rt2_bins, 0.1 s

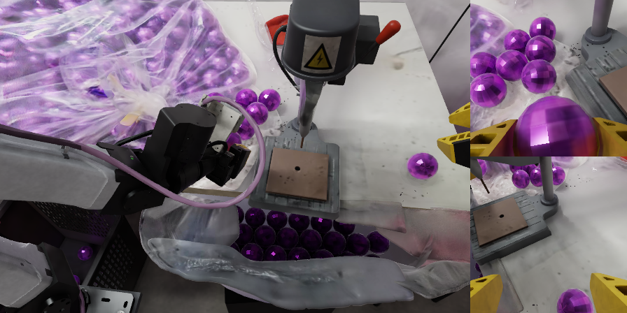R 300 -278 160, 42 76 -50, 86 -51 -6, 65. L 297 88 99, 80 -32 -51, -44 -89 -14, 52. Camera -77 1 550, 60 12 -79, 12 -99 -5

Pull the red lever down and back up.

0 127 131 136 130 128 129 94 125 123 130 125 125 126 127
